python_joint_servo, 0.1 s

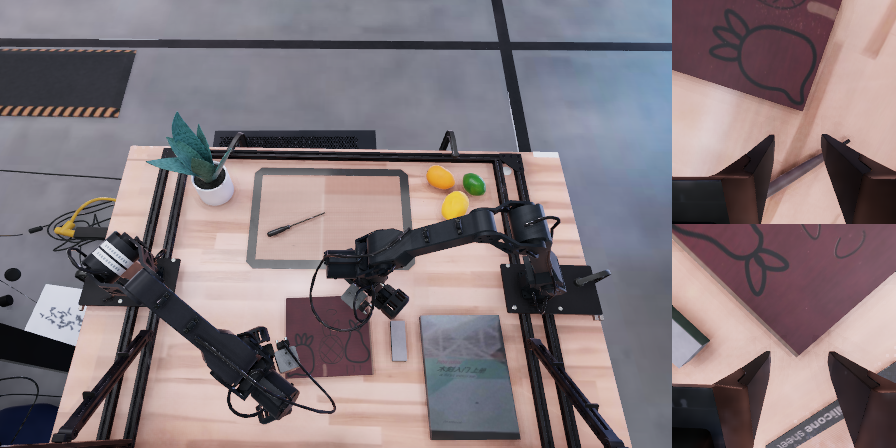R joints 3 119 85 -52 -3 -45, -27 -63 36, -6 6 -100, 67 74 0, 42. L joints -36 113 80 -50 -6 -58, -217 141 50, 3 -16 -99, -93 -37 3, 36. Camera -311 10 1001, 43 0 -90, 2 -100 1
right.servo_j([0.048, 2.084, 1.488, -0.908, -0.060, -0.794])
right.gripper.move(0.042)
left.servo_j([-0.631, 1.964, 1.389, -0.875, -0.109, -1.018])
left.gripper.move(0.036)

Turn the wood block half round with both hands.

right.gripper.move(0.043)
left.servo_j([-0.591, 2.068, 1.536, -0.987, -0.090, -1.270])
